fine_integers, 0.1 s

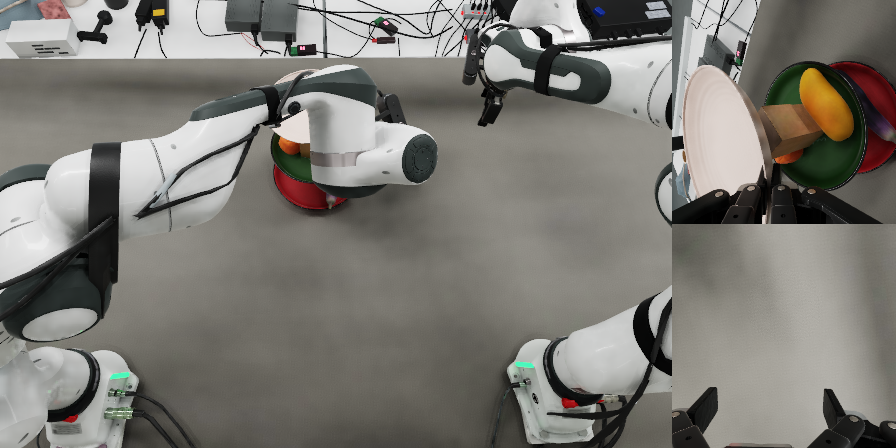R 607 -407 216, 0 1 -100, 96 -26 0, 89. L 468 -21 310, 62 33 -71, -60 -38 -70, 7. Camera -55 -1 1053, 39 -3 -92, -3 -100 2
60699,-40678,21618,-24924,-19026,-151,8858,46774,-2092,30985,-21184,11945,-5287,658

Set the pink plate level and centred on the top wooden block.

60792,-40775,21559,-24948,-19102,-108,8880,47384,-2965,29216,-21012,12178,-4943,3
